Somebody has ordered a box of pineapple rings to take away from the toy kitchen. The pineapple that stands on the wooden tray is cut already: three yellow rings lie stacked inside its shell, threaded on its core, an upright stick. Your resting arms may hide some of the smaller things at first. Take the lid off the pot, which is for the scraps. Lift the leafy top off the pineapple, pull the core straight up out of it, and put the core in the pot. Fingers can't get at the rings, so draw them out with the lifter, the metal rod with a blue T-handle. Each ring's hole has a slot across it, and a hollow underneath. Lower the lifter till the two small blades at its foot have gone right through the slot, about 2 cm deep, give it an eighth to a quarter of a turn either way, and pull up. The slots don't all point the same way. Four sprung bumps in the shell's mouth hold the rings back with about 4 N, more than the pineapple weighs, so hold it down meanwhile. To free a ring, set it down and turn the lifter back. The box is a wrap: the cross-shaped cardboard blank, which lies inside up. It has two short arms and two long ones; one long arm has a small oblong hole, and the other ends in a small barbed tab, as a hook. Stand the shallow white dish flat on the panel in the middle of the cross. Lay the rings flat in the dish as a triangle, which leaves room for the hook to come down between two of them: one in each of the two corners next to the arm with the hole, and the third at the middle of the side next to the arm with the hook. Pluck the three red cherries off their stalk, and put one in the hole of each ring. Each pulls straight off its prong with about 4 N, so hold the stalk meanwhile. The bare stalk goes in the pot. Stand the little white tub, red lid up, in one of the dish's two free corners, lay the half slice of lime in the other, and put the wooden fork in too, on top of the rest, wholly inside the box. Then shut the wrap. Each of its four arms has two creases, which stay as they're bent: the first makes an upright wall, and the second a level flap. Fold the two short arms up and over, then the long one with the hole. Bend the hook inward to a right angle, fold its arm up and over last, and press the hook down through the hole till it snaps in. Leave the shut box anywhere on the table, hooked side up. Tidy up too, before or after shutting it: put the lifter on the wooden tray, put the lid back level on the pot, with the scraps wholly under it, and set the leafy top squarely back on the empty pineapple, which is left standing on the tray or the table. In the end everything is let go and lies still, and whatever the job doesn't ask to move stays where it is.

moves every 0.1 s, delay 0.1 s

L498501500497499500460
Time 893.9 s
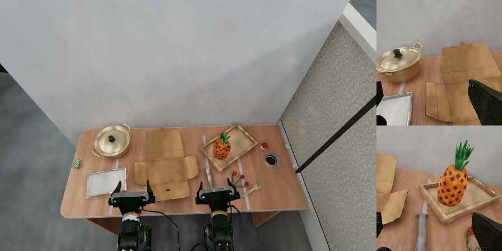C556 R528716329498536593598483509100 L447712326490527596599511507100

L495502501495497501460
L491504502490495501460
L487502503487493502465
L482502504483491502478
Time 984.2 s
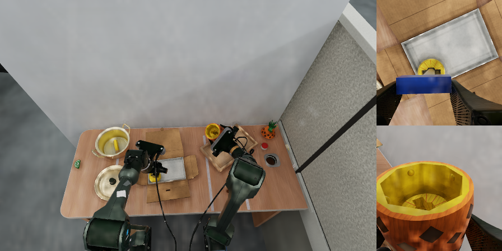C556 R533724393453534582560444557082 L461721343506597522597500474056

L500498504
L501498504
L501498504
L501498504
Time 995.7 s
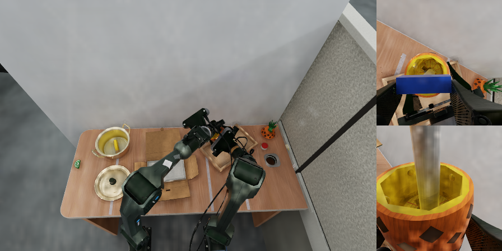C556 R534724393453534582560444557082 L526701380527576558576446535056

L497501499490483494490
L497501499491486495490
L496501499494492498490
L497502498497496499490
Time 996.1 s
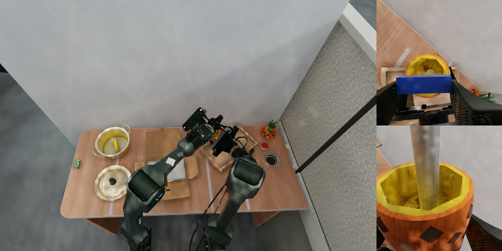C556 R534724393453533582560444557082 L526701381523579556565444551056

L493496495
L490489492
L486483489
L484478487
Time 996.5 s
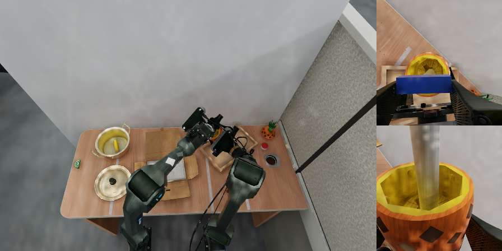C556 R534724393453533582560444557082 L525699379523579556564444552056

L482475486
L481472485
L480470485
L480469485
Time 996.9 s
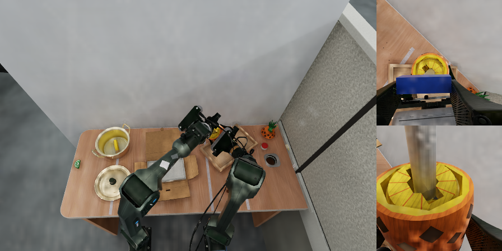C556 R533723393453533582560444557082 L521691376523580556565445552056

L484477488
L489487493
L492496497
L493499498
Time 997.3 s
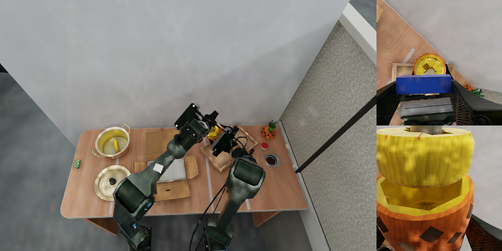C556 R533723393453533582560444557082 L519685373524579556564444552056

L493499498
L494499498
L495499498
L496499499
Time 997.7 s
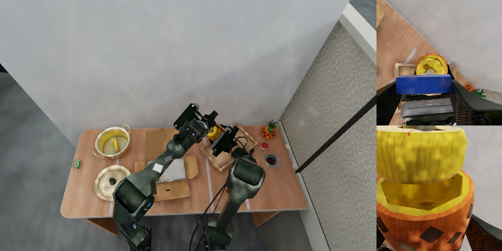C556 R534724393453533582560444557082 L518686373523580555565445552056

L498499499
hold
hold
hold
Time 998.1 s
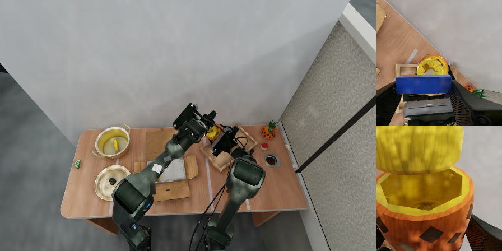C556 R534724393453533582560444557082 L517685373523580555565445553056

hold
L493503495498503504490
L486505489497507507490
L478514483495512512490
L474523480494516515490
L473529479494518517490
